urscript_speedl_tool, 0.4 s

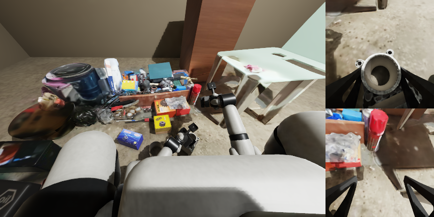R 315 478 528, 9 67 73, 98 -19 6, 89. L 191 634 335, 68 65 34, 47 -2 -88, 69. Base. Camera 726, 0 73 69, 100 -1 0

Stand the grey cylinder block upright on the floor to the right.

speedl(in_tool([0.000, 0.000, 0.000, 0.00, 0.00, 0.00]), a=5) # right
rq_move(2) # right
speedl(in_tool([0.007, -0.009, 0.010, 0.03, 0.04, 0.02]), a=5) # left
rq_move(177) # left
set_base([0.000, 0.000, 0.000])
